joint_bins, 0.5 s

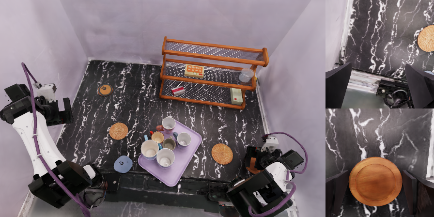R joints -55 63 22 -24 -30 -47, 164 -438 28, 62 -3 -79, -3 -100 1, 85. L joints 43 69 73 -66 14 24, 199 454 222, 49 13 -86, 27 -96 1, 89. Camera -93 7 893, 50 3 -86, 9 -100 1

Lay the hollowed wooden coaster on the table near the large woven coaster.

128 135 123 138 127 127 212 128 128 128 128 128 128 255
